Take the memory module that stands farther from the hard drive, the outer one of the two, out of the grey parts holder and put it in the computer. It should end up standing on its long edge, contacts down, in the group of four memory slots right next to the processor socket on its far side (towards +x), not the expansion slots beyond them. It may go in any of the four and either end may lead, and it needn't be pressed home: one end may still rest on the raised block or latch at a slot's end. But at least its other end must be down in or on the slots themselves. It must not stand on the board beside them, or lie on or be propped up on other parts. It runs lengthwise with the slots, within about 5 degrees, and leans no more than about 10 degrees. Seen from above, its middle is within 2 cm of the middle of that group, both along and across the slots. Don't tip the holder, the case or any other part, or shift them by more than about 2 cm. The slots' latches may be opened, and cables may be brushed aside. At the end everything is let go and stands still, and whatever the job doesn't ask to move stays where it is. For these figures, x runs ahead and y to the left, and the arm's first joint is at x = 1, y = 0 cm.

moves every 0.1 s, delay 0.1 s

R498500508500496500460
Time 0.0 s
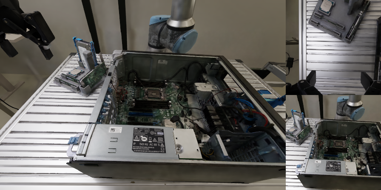C545 R428542325497600504600503499087

R495501516500491500460
R490505534500477499460
R485509550499464498490
R482521560499448498460
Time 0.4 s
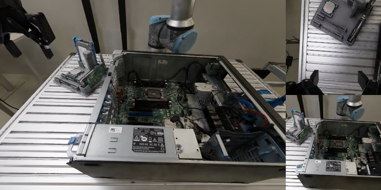C545 R426543330497600504599503511064

R480531566499437497460
R481546563499431497474
R483557558498427497477
R486563547499435497483
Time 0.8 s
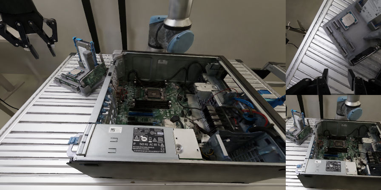C545 R422551345498600502581500558030

R489566537499443497494
R493558526499459498500
R495549518499474499500
R498533511499486499500
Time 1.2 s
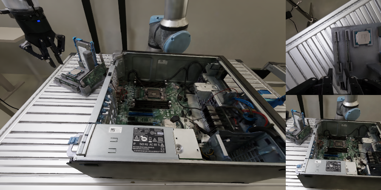C545 R419566353500600501548500588024

R499520506500493500500
R499511503
R500505502
R499503501
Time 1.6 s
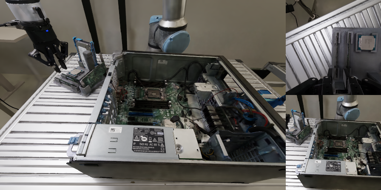C545 R419570355500600500543500590024

hold
hold
hold
hold
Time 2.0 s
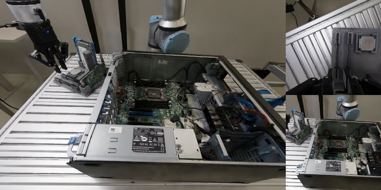C545 R419571355500600501543500590024

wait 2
R500507500
R500515500
R500530500
R499543500499501500500
R499548500
R500549500
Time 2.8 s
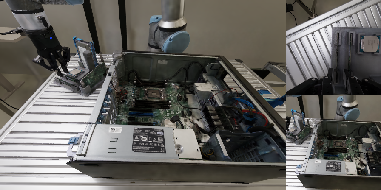C545 R419578355500600500543500590024

R500543500
R501536500
R501524500
R500515499
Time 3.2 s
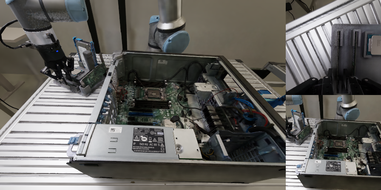C545 R419588355500600500544500590024

R500508499
R500504499
R500502499
hold
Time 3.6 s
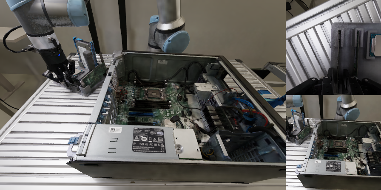C545 R418590355500600500544500590024

hold
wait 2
R501500500500500500475
R500500500500500500475
R500500500500500500475
